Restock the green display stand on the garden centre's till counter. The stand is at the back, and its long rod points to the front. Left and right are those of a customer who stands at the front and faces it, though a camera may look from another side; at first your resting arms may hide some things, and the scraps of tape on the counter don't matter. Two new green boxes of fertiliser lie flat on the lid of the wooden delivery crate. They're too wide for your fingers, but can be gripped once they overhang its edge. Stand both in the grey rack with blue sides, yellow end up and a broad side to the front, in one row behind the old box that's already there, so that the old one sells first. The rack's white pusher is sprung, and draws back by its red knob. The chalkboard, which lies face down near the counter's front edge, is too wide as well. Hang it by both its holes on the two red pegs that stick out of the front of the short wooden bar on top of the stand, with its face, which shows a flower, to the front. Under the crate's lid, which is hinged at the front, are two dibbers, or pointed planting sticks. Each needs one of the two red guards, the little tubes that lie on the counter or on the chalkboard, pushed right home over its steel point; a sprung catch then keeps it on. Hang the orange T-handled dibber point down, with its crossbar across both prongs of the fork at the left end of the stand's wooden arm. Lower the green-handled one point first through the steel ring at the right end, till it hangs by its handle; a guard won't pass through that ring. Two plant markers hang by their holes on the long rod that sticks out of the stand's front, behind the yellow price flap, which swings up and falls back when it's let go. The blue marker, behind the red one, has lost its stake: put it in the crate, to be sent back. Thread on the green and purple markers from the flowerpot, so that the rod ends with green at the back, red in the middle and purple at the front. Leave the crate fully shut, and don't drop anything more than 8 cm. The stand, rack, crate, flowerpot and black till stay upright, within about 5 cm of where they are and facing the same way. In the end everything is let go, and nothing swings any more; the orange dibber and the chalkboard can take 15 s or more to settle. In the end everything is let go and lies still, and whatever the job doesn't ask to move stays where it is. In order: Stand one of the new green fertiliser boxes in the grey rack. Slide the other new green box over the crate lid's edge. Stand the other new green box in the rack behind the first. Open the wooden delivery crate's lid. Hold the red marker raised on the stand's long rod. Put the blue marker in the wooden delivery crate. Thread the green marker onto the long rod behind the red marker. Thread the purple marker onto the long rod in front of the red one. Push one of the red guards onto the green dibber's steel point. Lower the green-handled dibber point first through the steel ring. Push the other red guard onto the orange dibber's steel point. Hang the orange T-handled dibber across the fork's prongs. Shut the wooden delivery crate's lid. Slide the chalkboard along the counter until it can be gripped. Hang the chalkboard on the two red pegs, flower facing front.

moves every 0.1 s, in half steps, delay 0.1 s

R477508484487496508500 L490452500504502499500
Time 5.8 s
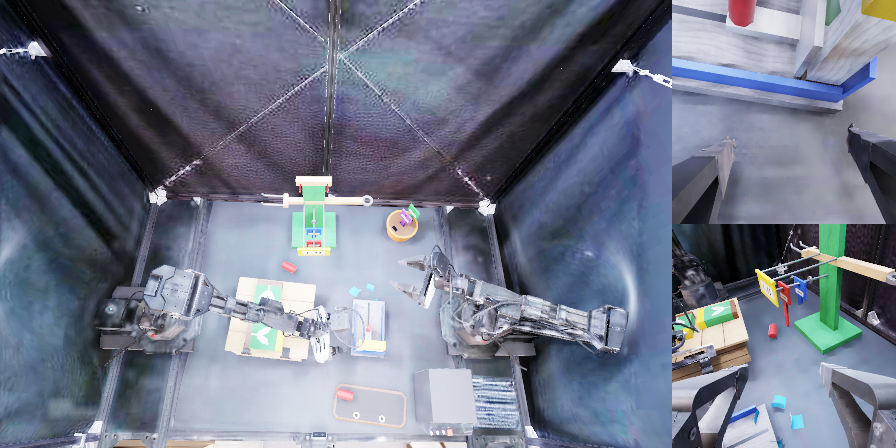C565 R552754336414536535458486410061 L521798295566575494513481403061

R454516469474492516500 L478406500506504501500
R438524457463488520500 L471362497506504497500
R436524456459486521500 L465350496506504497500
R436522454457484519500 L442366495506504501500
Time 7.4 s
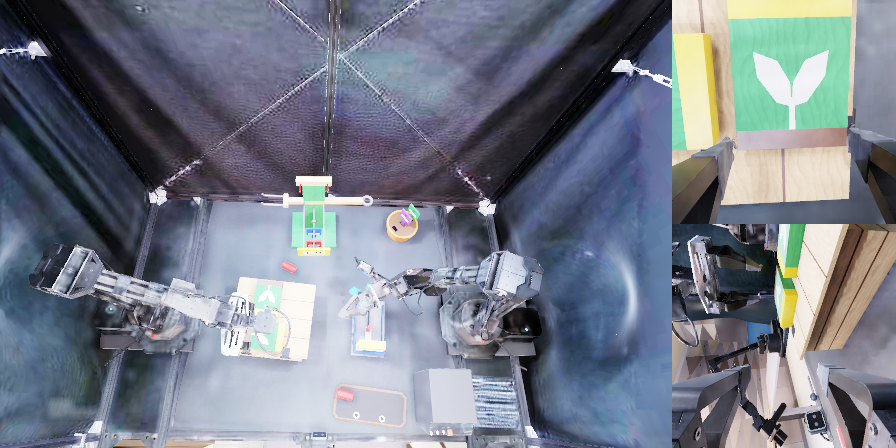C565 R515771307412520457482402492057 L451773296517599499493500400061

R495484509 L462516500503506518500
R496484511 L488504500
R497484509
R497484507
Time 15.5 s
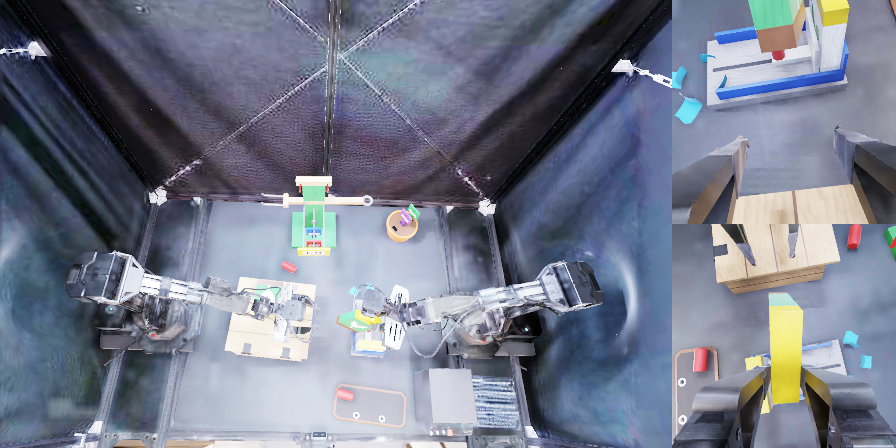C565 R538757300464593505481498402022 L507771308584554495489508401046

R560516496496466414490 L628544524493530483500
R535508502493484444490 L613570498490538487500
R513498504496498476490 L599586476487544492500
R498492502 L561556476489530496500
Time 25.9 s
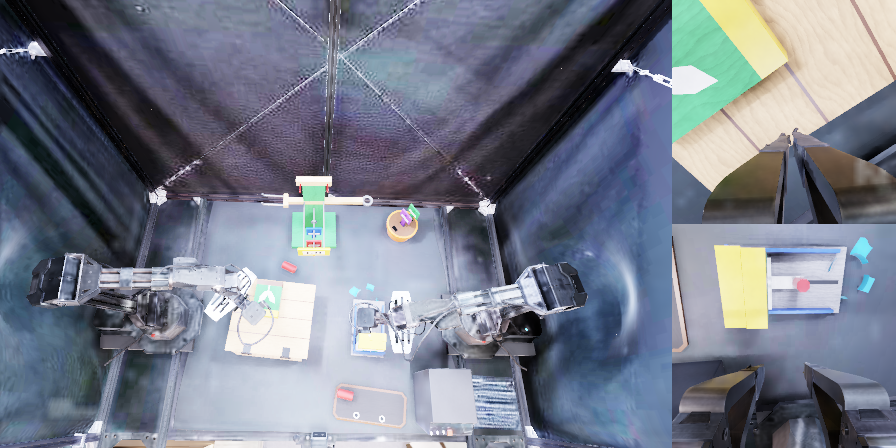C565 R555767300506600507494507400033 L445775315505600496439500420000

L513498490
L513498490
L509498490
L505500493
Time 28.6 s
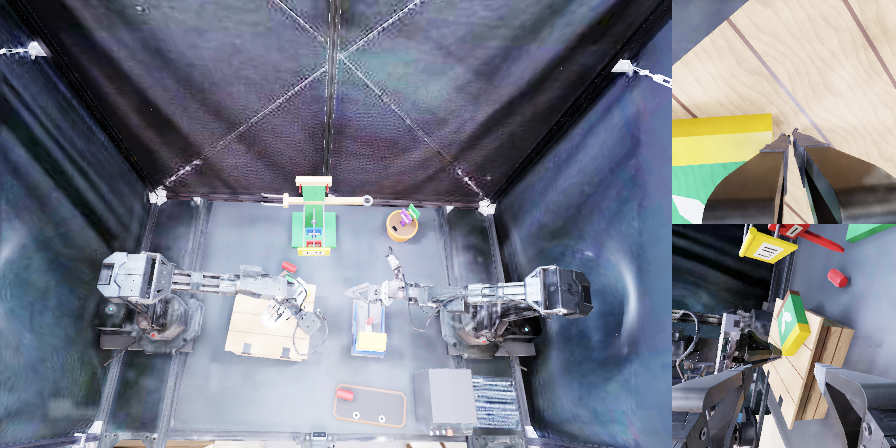C565 R518765324405527513471405490054 L479779311503600495437498423003

R467528511474508527500 L461468569499498494517
R487510508492504511500 L451480587499496496511
R495500507 L447488594497496496520
R497500505 L445492594497496496514
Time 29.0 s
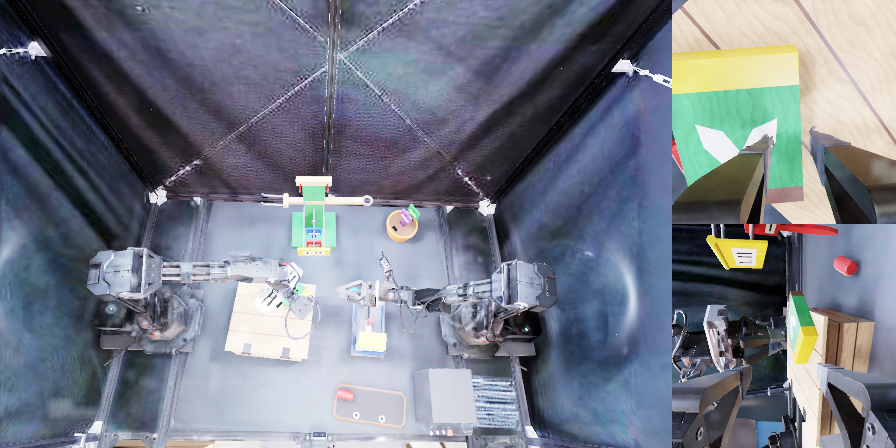C565 R514768325403519514481402502055 L474775325505600495436499423025

R497498505 L442494591497496496521
R497498505 L444494588497496496514
R497498505 L461492557499496496508
R499498504 L476494524
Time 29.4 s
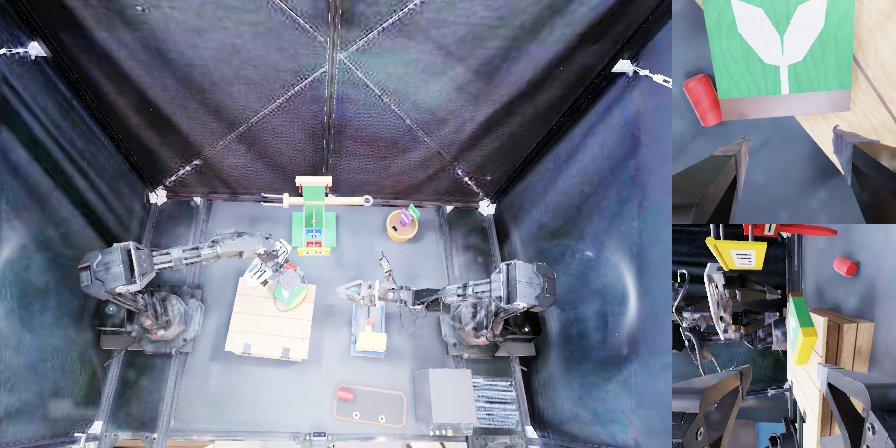C565 R514768325403519514482402503055 L466775340507600493438499422045

L488494502
L491494497
L491494497
L491494497
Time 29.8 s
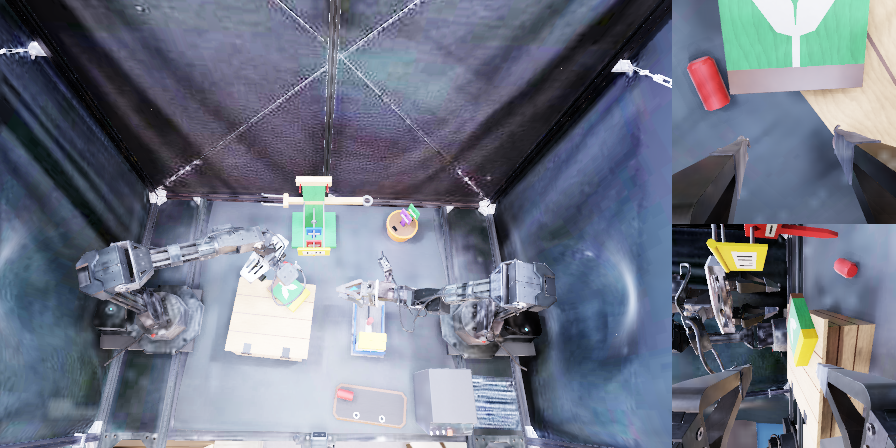C565 R514768325403518515482402502055 L465775340507600494438500422045

L494496499
L496498499
hold
hold
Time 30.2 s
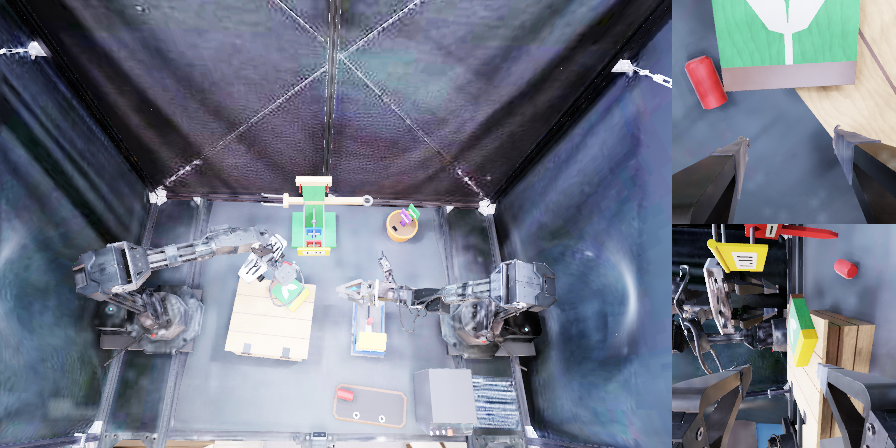C565 R514768325403518515482402502055 L464774340508599494438500422045

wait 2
L498522502500502500500
L498544502
L506542497
L513532490
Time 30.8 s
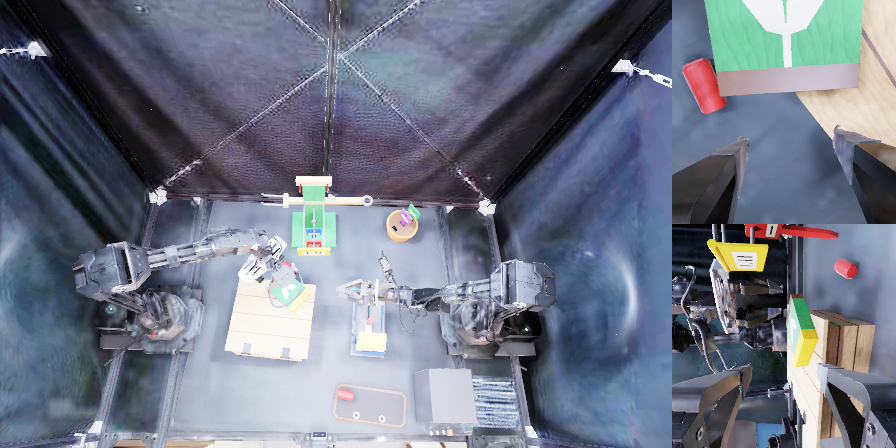C565 R514768325403518515482402502055 L465778340509599494437501423045

L520518472498488502500
L525512457498474502500
L530510446499460504500
L529510444499454504500
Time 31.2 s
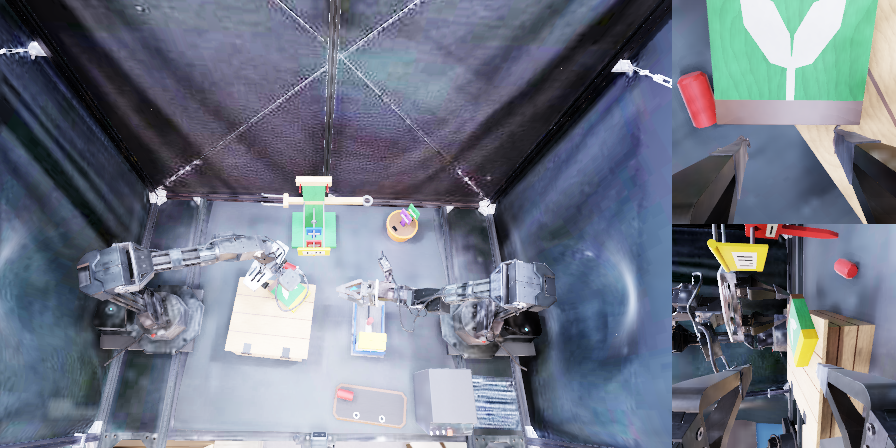C565 R514768325403518515482402502055 L468780335509599495450500413045

R496518503500494500500 L534508448500450502500
R491532508500488500500 L541504451500448500500
R488546514498486500500 L550502457502452500500
R488550514498484500500 L555500463502454500500
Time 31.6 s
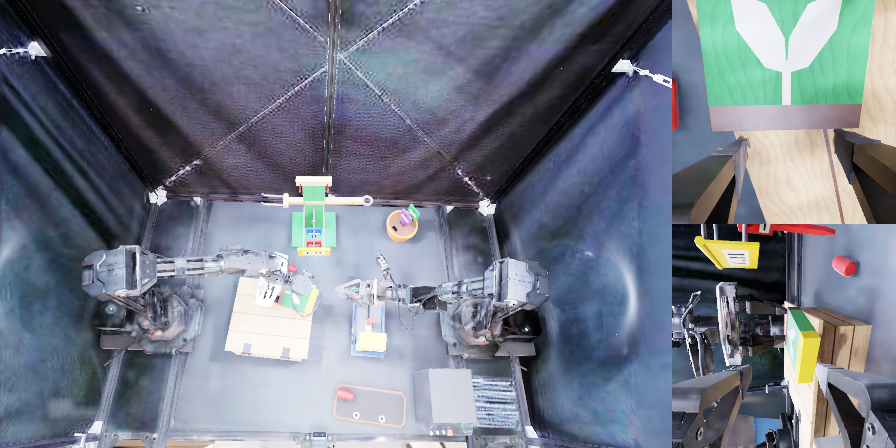C565 R513773327402518509482402500055 L473781326509600497482499402045

R493534505498488500500 L545502476502474500500
R496514501 L535502488502490500500
R499506496 L512480498503492479500
L496456501503488459500
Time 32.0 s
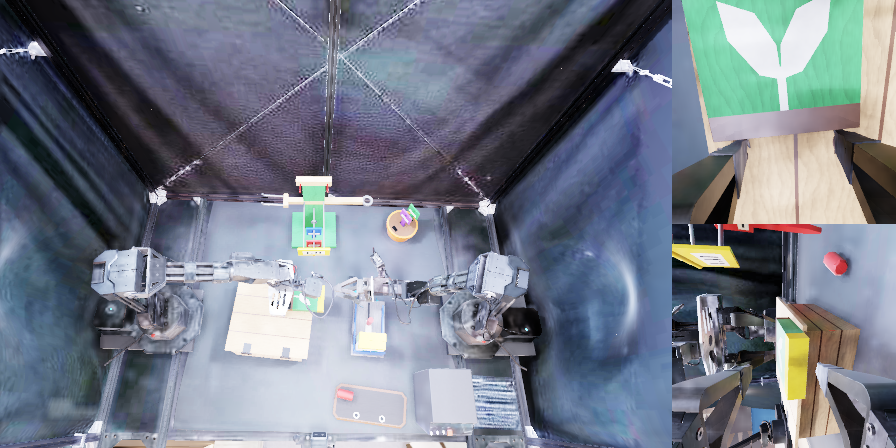C565 R512776328402518504482402499055 L478780323512599499495500400045

L494444501506480436500
L498448502506474424500
L501454504505474418500
L500456502506476416500
